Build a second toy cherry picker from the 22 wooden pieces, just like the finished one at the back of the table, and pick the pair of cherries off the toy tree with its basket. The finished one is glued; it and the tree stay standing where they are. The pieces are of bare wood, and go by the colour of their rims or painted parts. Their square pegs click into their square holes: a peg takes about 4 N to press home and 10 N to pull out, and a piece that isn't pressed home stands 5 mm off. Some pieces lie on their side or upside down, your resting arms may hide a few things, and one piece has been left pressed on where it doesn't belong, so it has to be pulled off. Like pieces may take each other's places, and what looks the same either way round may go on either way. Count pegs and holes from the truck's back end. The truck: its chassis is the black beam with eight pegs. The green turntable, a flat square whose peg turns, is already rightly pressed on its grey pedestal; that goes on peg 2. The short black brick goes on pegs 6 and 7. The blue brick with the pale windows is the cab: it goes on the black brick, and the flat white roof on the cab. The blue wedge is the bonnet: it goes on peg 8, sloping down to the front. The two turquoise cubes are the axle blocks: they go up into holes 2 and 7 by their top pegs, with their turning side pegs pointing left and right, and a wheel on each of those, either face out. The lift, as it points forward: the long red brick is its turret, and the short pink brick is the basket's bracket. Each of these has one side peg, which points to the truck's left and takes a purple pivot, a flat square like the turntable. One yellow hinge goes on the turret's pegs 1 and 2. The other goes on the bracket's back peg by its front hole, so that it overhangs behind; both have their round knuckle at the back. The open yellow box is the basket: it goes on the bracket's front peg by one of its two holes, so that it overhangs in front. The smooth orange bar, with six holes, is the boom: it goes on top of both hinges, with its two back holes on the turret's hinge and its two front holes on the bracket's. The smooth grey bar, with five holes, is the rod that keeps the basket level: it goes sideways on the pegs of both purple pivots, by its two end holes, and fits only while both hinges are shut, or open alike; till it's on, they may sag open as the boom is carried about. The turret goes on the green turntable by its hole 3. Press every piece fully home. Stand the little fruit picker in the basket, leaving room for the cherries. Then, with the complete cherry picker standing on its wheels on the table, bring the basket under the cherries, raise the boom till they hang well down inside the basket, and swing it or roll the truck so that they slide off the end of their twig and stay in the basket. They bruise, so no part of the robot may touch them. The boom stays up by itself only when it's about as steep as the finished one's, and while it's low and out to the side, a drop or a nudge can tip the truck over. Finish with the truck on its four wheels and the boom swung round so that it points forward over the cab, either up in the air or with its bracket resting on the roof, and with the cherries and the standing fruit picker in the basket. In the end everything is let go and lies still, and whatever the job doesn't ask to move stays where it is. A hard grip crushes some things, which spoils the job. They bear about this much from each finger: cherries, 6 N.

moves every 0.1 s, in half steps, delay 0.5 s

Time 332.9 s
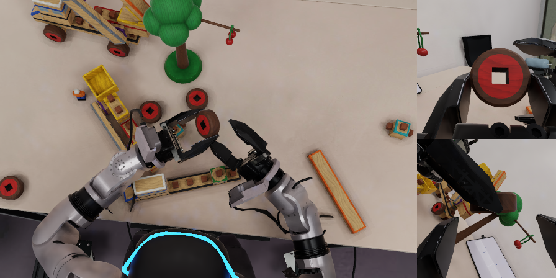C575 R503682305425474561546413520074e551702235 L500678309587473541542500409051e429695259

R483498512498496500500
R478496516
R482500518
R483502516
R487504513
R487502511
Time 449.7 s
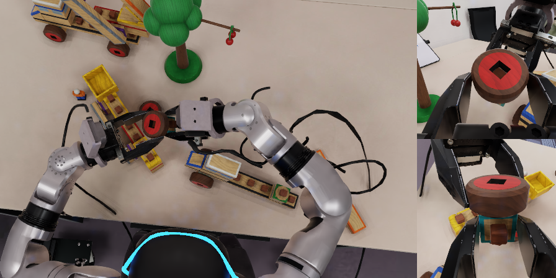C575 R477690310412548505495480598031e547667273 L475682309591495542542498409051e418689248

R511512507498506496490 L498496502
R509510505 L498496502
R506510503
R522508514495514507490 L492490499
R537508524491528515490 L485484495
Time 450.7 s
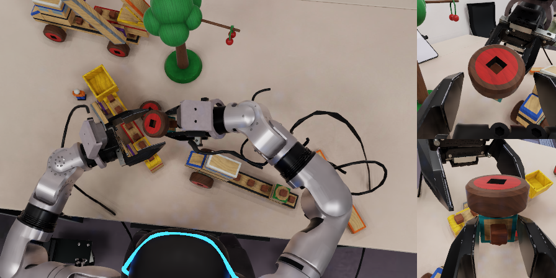C575 R480692312412546511503482598031e549669271 L474683309591498542542498409068e417687247

R573488523491540515490 L493544529474492537500
R546488514495526511490 L494536519480494524500
R547490509497524508490 L492538519480494524500
R557494508497530506490 L492542521479494528500
R555496509496526504490 L492534519483494526500
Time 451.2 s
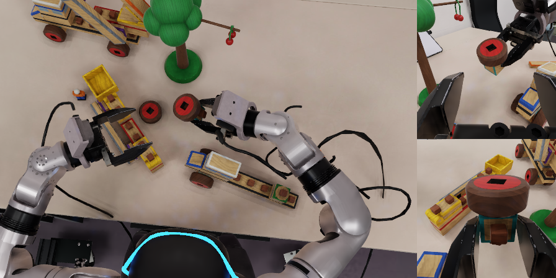C575 R494692319414537536535492593031e557671264 L469680309590512542543498410068e414680247

R551506505496524504490 L490540517481492526500
R557518504496526502490 L490540517481492528500
R565526504496528502490e515514464 L490536519481492528500
R557528502498526502490e511518469 L488540517481492528500
R559534502498526500490 L490540517481494526500
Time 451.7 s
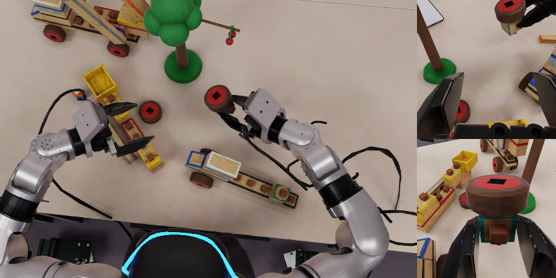C575 R508692322423536553556498583031e563671257 L469687313584534541546496411068e414675253

R564540500498526496490 L490540519481494528500
R544524502502518498490 L489530513486494520500
R522508504504508498490 L489536515483492526500
R506496503 L490540521479492532500
R504498502 L489546527476492541500
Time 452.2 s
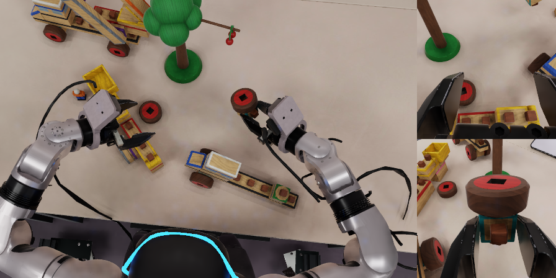C575 R520700322435538565572504570031e566673250 L469692316574554539549495413068e417672259

L480556524472490543500
L480558524472490545500
L480556524472490545500
L479554526473488547500
L477552526474488545500
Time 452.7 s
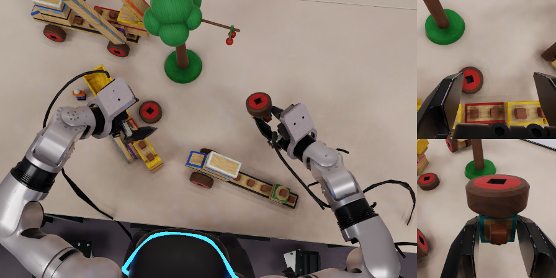C575 R526703322440539570577503564031e566674247 L469698321561572533552496415068e423670268

L478536518483490532500
L479530514490492523500
L487524511494494517500
L497524512495498515500
L493518513497498512500
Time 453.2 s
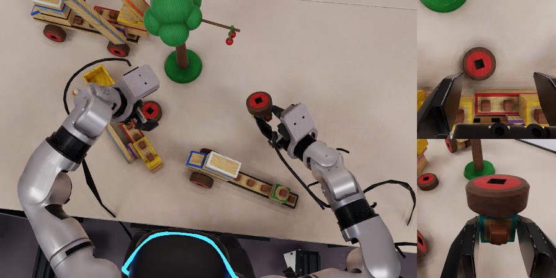C575 R526703322440539570577502564031e566674247 L469709326534592519556496417068e434667278

L493514513499498510500
L495510513499498510500
L497510512499498508500
L495510513499498510500
L495506511499498508500
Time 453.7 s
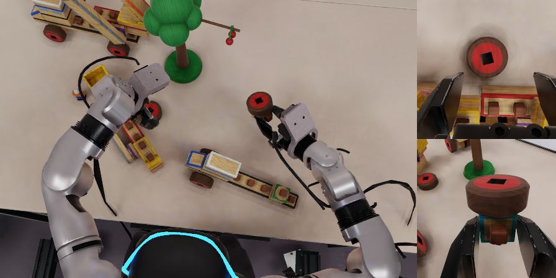C575 R526703322440539570577502564031e567674247 L467716327522597513559498420068e443667282

L495500509501498508500
L497494506
L497494506
L497492506
L497492506
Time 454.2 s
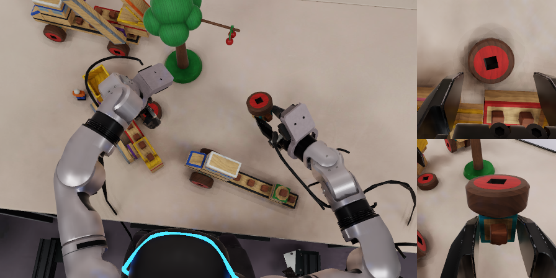C575 R526703322440539570577502564031e567674247 L467720329518598511560498420068e447668283

L498494504
L498498502
hold
hold
hold
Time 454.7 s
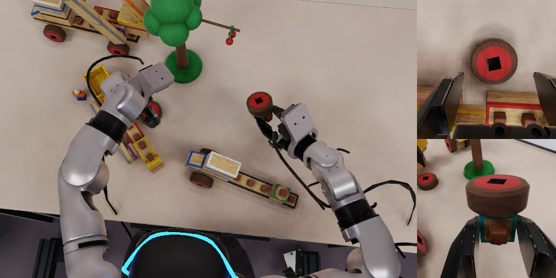C575 R526703322440539570577502564031e567674247 L467719329516598511560499420068e449668284

L502510502
L504518504496500500500
L505526506
L500528504
L494522505
L496520500
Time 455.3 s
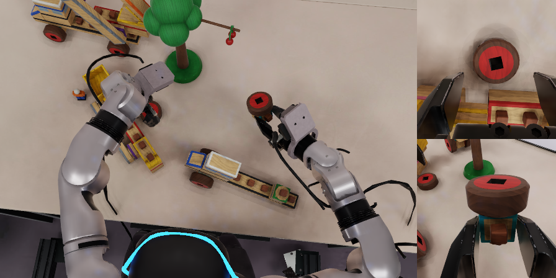C575 R526703322440539570577502564031e567674247 L466719330515598512561500420068e450668284

L498518500
L500520502
L498518502
L496516500
L494512499
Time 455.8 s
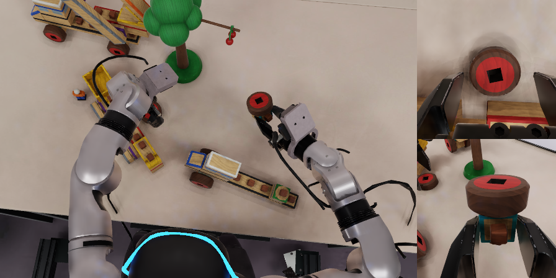C575 R526703322440539570577502564031e567674247 L468724330516598510560498420068e454670284

L498510498498500502460
L498506498498500502460
L496504498500500502460
L496504498500500500460
L498504498500500500460
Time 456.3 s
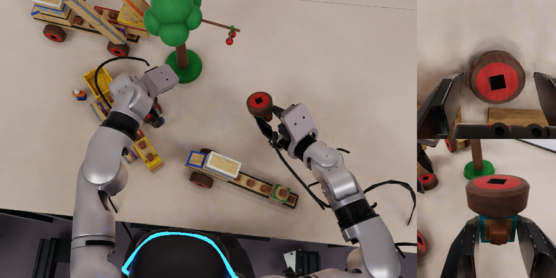C575 R526703322440539570577502564031e567674247 L468726331515598510560499420068e456671284

L502504498498500500460
hold
hold
hold
hold
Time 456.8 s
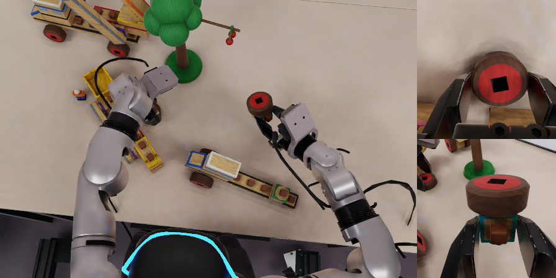C575 R526703322440539570577502564031e567674247 L468727331514598510561499420051e456672284

R490464499495504515490 L505478493500514502490
R482428500491508529490 L509454489500526502490
R474408499488510539490 L513460485500536504490
R470406499488510541490 L521478486502542504490
R478436498491506531490 L515492490502532504490
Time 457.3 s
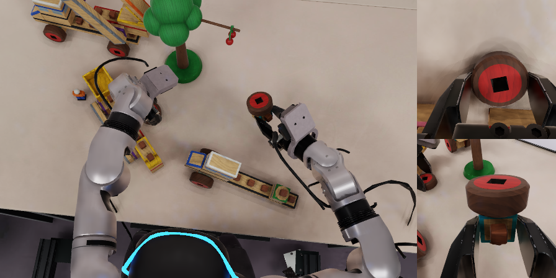C575 R526703322440539570577502564031e567673247 L468727331515598510561499421051e456671284

R476452498489504531490 L511494493504532502490
R474462499487504535490 L511496489502536504490
R468470499486502544490 L513498487504544504490
R468480497485500546490e489538509 L517498486504548504490
R470490499484500544490e487548509 L517496486504546502490
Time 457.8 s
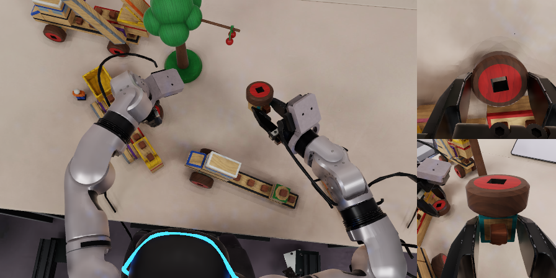C575 R522687323438530572578522558031e567671248 L470722328515599507540500408051e451669284

R474490501484502542490 L519496486504546502490
R476488500486500542490 L518490484508546495490
R474490499484496544490 L520486482509544489490
R474490499484494544490e475546511 L524480479510544483490
R472488499486490544490e471550511 L532474481510542477490
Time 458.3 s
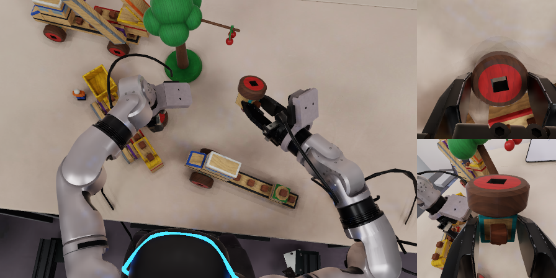C575 R516683322432519571569549553031e566674249 L474722325514599504510503401051e447669283

R472490497486490542490 L534470482512542475490
R476488498488490539490 L534468482512540475490
R471484495488486543490 L534468480513540473490
R471482495488484543490 L534468482513540473490
R473478493488484543490 L533464485517538470490
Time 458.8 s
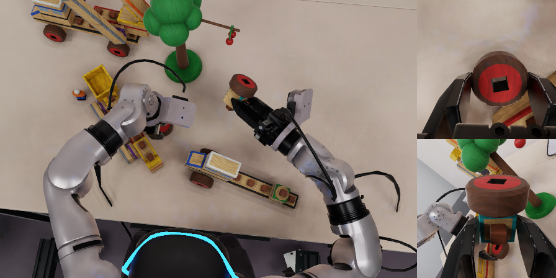C575 R510681322427504568549573548031e561683251 L477721319522598502478507403051e442668282

R475474492490482543490 L533460487523534470490
R475472492492482541490 L527456491531522469490
R473470493492482541490 L528454495537514466490
R477474490497486528490 L526452499539508466490
R485486491499490512490 L526450501541506466490
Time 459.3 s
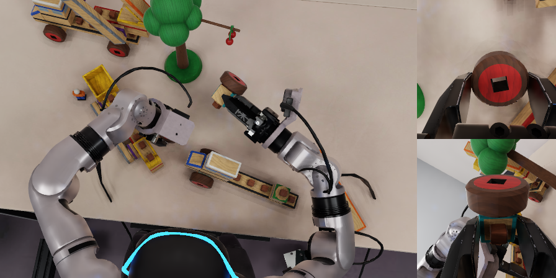C575 R506678323423487563521588543031e554692254 L483717314539592500453520414051e435669279

R491492493502494502490 L524448502541504466490
R485494493502492502490e477506510 L522448502541502466490
R485492493502494502490e471508511 L522448502541502466490
R485496493502494500490 L520448502543504466490
R493500495 L518448502543504468490
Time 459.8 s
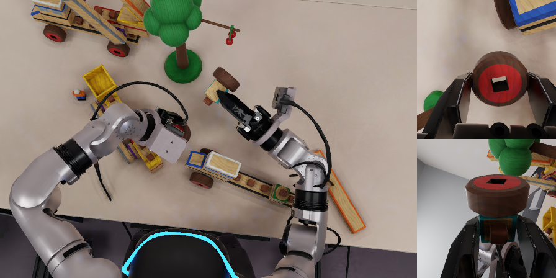C575 R504674323424472559497592539031e545697256 L486711312558580515451549428051e428669273

R489498495 L514448503545502469490
R489496495e473506509 L510448503545500471490
R494498497e469506511 L506452503546498473490
L503452506548498475490
R506504503 L501454506548498477490
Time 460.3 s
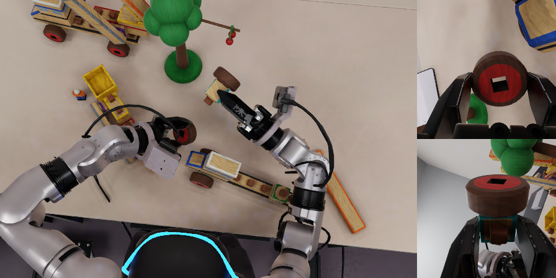C575 R503673323424471558496592540031e542698257 L490704310574558533464576446051e422670267

L499454506550496477490
L498456504548496477490
Re479502508 L496456504548496477490
Re479502508 L496456504548496479490
L496456502548496479490
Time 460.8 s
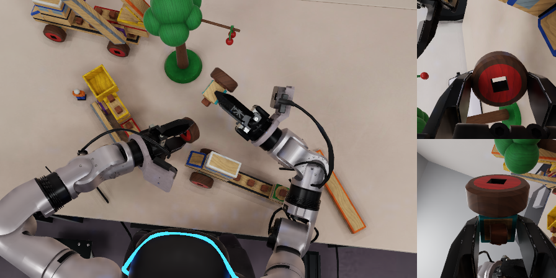C575 R502673322423471557495591541031e539699258 L491697310583531547480594472051e419672263

R504504500 L496456500548496479490
L496458500548496477490
L494460503548496479490
L492460503548494479490
L492460503548494479490
